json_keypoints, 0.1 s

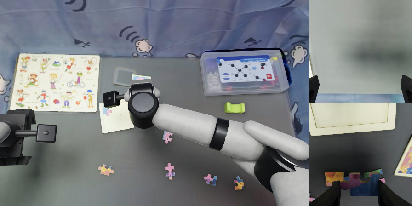R 427 26 67, 2 2 -100, 99 13 2, 38. L 302 331 138, 0 0 -100, -100 -4 0, 89. Camera 230 -6 743, 29 -1 -96, 1 -100 1
{"right": {"points": [424.1, 23.7, 186.7, 397.8, 21.9, 66.1, 455.6, 29.2, 67.4]}, "left": {"points": [301.8, 331.2, 257.9, 247.3, 329.2, 137.8, 356.6, 333.5, 138.0]}}

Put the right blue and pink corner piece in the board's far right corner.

{"right": {"points": [425.1, 36.5, 187.4, 399.4, 34.6, 67.2, 452.1, 41.4, 67.6]}, "left": {"points": [301.7, 331.1, 257.9, 247.2, 328.8, 137.8, 356.4, 333.3, 137.9]}}
